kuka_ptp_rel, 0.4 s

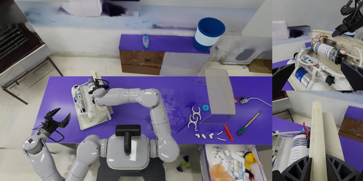R joints -155 103 160 -81 156 4 -57, 458 249 249, 68 29 -67, 39 -92 -1, 16. L joints 152 -64 -172 -118 -56 22 -65, 242 444 296, 89 -38 -26, -40 -92 -1, 90. Camera -120 -36 1304, 46 0 -89, 1 -100 1

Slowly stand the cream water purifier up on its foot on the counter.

R: PTP_REL {A1 -0.93, A2 -3.23, A3 -1.10, A4 -4.04, A5 -1.32, A6 -2.87, A7 1.61}
R: GRIP(0.0)
